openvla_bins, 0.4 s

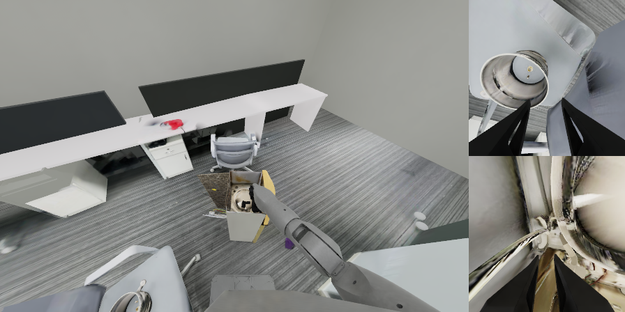R 164 404 930, 14 88 45, 12 -47 88, 26. L -624 829 610, 0 70 71, -60 57 -56, 53. Base. Camera 1684, 0 -69 -73

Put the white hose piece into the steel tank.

131 131 130 129 129 127 72 129 129 128 128 128 128 153 128 128 128
